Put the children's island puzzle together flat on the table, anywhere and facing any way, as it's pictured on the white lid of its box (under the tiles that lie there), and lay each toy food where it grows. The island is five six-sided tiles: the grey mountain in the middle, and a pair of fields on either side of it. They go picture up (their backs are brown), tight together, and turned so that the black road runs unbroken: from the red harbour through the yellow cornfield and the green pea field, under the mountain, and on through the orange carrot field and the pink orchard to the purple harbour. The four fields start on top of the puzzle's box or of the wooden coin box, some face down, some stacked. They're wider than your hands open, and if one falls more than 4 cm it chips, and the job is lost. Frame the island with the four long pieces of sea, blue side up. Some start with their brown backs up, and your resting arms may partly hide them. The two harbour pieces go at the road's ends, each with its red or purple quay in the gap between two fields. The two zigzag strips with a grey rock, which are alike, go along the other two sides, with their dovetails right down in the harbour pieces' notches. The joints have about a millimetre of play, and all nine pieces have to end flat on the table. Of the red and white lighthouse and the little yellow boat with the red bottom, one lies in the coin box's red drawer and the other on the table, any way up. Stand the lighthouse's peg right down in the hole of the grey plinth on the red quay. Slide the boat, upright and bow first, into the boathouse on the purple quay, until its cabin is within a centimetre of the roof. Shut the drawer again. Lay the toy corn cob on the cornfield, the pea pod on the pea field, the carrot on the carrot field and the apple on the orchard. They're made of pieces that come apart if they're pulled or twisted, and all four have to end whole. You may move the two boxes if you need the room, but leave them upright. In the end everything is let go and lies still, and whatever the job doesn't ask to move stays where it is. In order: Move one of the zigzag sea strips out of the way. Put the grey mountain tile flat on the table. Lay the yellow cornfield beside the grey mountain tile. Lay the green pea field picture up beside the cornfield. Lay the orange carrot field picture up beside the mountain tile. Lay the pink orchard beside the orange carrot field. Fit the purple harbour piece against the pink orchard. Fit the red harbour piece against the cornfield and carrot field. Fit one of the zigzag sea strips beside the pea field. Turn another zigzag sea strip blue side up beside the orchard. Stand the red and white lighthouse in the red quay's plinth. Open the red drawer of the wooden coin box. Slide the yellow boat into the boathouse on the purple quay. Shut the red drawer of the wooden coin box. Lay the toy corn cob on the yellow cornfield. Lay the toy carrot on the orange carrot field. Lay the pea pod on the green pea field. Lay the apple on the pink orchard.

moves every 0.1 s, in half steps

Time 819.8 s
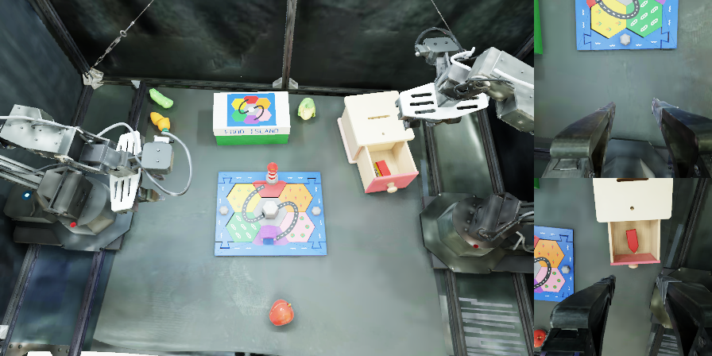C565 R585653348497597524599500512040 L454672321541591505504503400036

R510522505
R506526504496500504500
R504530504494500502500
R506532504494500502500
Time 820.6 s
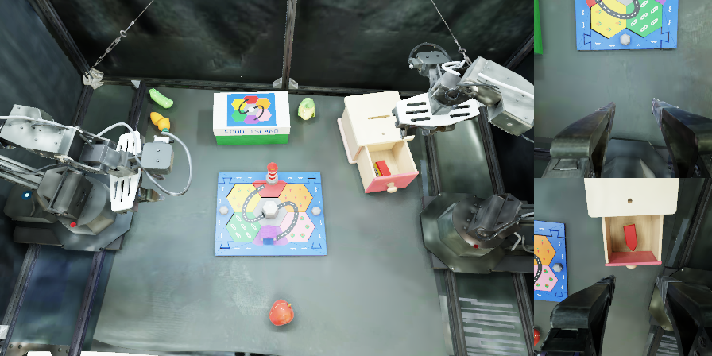C565 R587663348497598518599501513040 L454672321541591504504503400036

R502530502494500502500
R502534502494500502500
R502536504492500500500
R500536504492500500500
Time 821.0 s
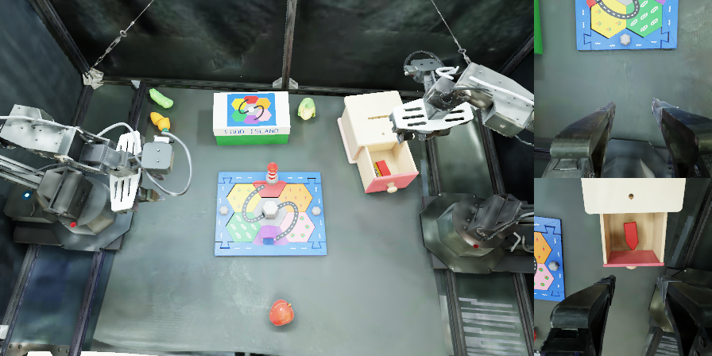C565 R587668348497599514599501515040 L454672321541591505504503400036

R500536504494500500500
R500528502
R500526502496500502500
R500530502494500502500
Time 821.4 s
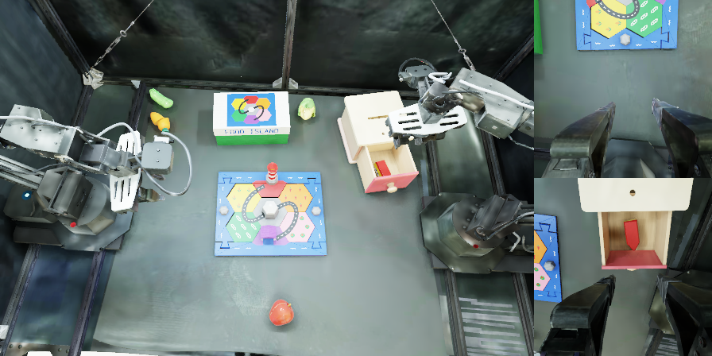C565 R587673348497599511599502516040 L454672321541591505504503400036

R500534504492502502500
R500536504492502502500
R500534502494500500500
R500532502494500500500
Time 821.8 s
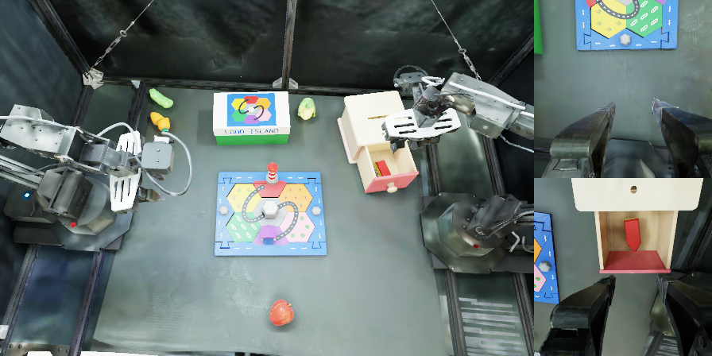C565 R587679348497600507599502516040 L454672321541591504504503400036

R500528502
R500526502496502502500
R502524502494502502500
R502522502
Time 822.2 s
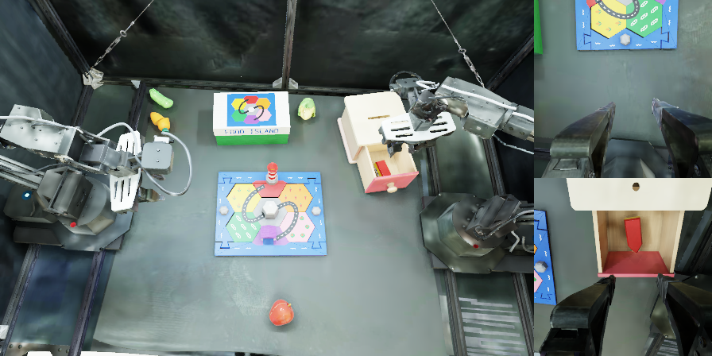C565 R587683348497600504599502516040 L454672321541591504504503400036

R502520504
R500518502496500502500
R500516502
R500514502
